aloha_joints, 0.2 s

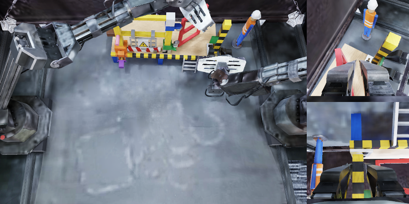R joints -13 6 47 -78 60 -40, 245 -215 94, 86 -4 -51, 6 100 1, 20. L joints 26 42 -49 -1 53 0, 286 -157 210, 27 -62 -74, -91 -41 0, 4. Camera -177 20 787, 31 -1 -95, -3 -100 0
[0.447, 0.741, -0.851, -0.017, 0.930, 0.004, 0.06, -0.225, 0.113, 0.823, -1.356, 1.049, -0.707, 0.31]

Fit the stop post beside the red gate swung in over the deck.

[0.447, 0.741, -0.851, -0.017, 0.930, 0.004, 0.05, -0.224, 0.128, 0.824, -1.363, 1.048, -0.691, 0.00]
